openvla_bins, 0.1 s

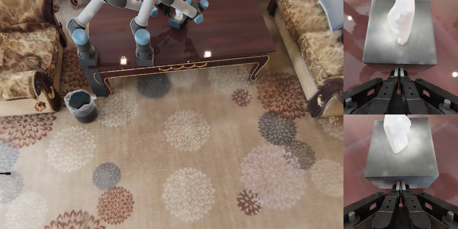R -16 -933 2559, 59 57 58, -46 82 -34, 1. L 145 -862 2512, -44 20 88, 47 -78 41, 1. Camera 2444, 0 -47 -88

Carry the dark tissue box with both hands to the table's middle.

128 129 130 128 128 128 1 128 129 130 128 128 128 0
